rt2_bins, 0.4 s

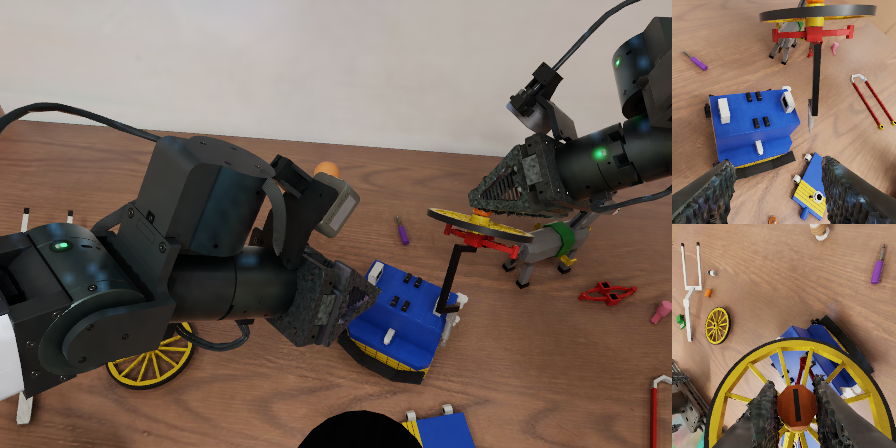R 350 -139 242, 25 67 -70, 48 -72 -51, 19. L 236 6 220, 48 -68 -56, -66 -70 28, 48. Camera -25 2 567, 70 4 -71, 9 -100 3

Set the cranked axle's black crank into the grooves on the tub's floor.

0 138 139 128 177 183 107 249 129 128 128 129 128 128 122
